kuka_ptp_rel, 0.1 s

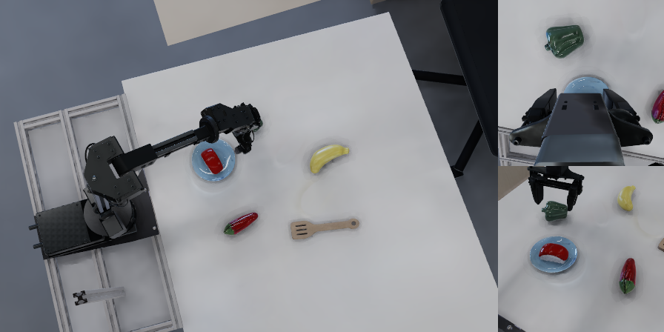R joints 14 9 18 8 70 -6, 284 80 95, -14 0 -99, 23 -97 -3, 56. Camera 236 -195 1452, 4 15 -99, 96 -28 0

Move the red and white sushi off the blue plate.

PTP_REL {A1 -0.11, A2 -1.01, A3 1.37, A4 0.30, A5 -0.98, A6 3.31}
